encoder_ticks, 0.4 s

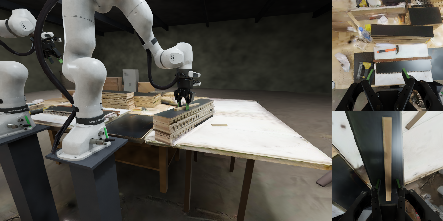R joints -22 4 -26 -138 2 142 -22, 326 -651 140, -1 -2 -100, -44 -90 2, 52. L joints 4 -63 7 -160 1 125 11, 347 332 403, 48 -2 -88, -2 -100 1, 91. Camera -503 -818 355, 91 30 -27, 31 -95 0
1795,2095,1753,477,2067,3663,1801,52,2094,1331,2129,227,2058,3474,2178,91

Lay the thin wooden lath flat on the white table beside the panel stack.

1793,2096,1754,481,2080,3658,1798,12,2094,1331,2129,227,2058,3474,2178,91
